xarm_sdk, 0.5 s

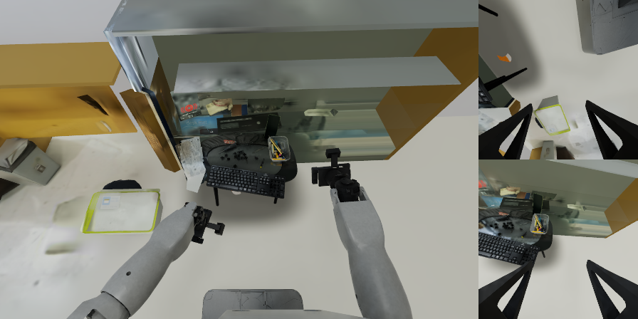R 586 -278 346, 77 -6 -63, 3 -99 14, 89. L 404 228 141, 0 0 -100, -97 25 0, 89. Base. Camera 161 61 1088, 53 0 -85, 0 -100 -1
right.set_servo_cartesian([585.7, -278.2, 346.2, 167.7, -49.5, 11.5])
right.set_gripper_position(844)
left.set_servo_cartesian([403.9, 227.6, 140.6, 180.0, -0.1, -104.7])
left.set_gripper_position(843)
base.move(0.0, 0.0, 0.0)

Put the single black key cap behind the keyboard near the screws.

right.set_servo_cartesian([585.7, -278.2, 346.2, 167.6, -49.5, 11.6])
left.set_servo_cartesian([404.1, 227.6, 140.6, 180.0, -0.1, -104.7])
base.move(25.7, 1.1, -0.9)
